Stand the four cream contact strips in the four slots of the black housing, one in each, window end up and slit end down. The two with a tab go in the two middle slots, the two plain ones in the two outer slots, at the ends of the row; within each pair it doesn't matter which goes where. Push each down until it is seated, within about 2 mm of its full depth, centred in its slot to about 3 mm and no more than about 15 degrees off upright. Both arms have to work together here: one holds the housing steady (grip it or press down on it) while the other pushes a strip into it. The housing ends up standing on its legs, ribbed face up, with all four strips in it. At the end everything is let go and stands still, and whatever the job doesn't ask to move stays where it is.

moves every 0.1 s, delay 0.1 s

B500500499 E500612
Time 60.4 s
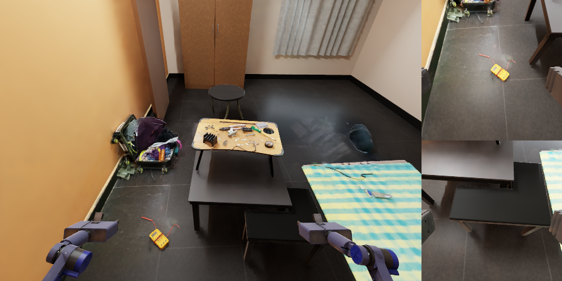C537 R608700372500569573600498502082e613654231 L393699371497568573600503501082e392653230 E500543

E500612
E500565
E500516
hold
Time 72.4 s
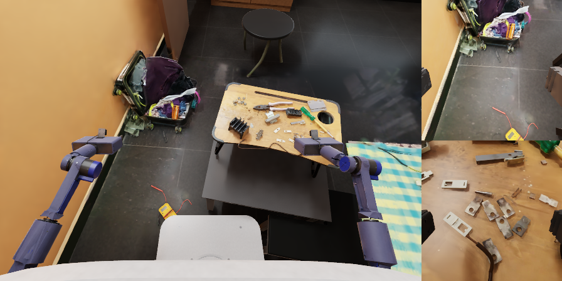C560 R606692368500569573600498502082e611646227 L391691369498568573600503500082e389645227 E500560

hold
hold
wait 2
R498498500498498502500
R497496500497495503500
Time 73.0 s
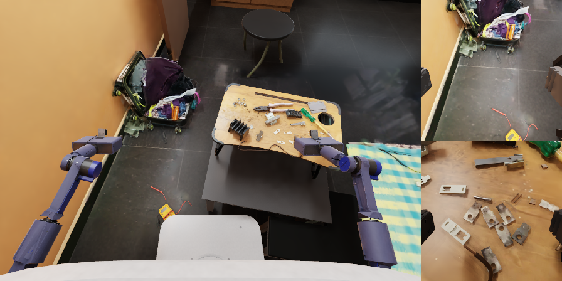C559 R605689370498570572600500503082e613643231 L391688371498568573600503500082e388642230 E500560

R492490502493491505500
R486486502489487507500
R477482506487485507500
R469482507485484506500
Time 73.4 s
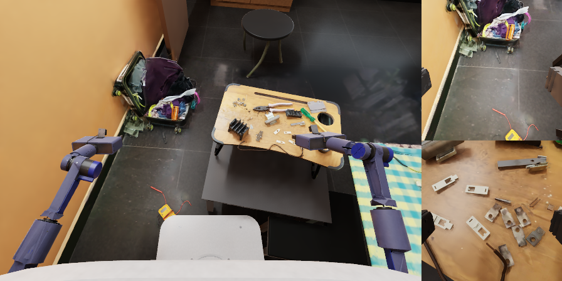C559 R599684370480579558598510519082e621640242 L391688371498568573600503500082e388642230 E500560

R461481509487485502500
R456482510488486499500
R453485511490488495500
R452487512493489492500
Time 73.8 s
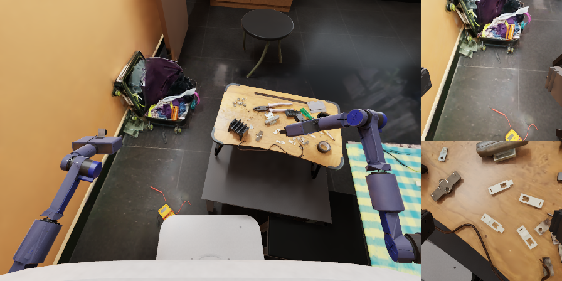C559 R583678373470587539592516536082e621635262 L391688371498568573600503500082e388642230 E500560

R450489511494489491500
R449490511495490490500
R450493511495489490500
R450495511494488490500
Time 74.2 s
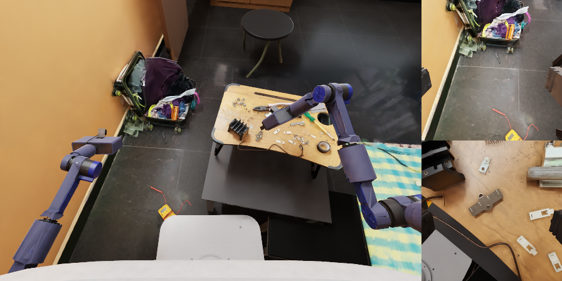C559 R562674378478594526587507549082e608627280 L391688371498568573600503500082e388642230 E500560

R450498510492487489500
R450501510491485488500
R458505509491485489500
R467508507491486490500
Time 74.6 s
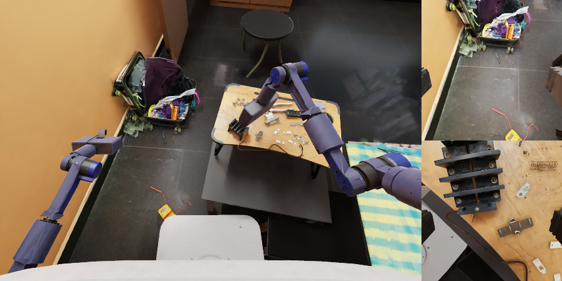C559 R539676382492599507573501568082e588610299 L391688371498568573600503500082e388642230 E500560

R480506505494490493500
R490503502496494496500
R496502501498497498500
R498500501
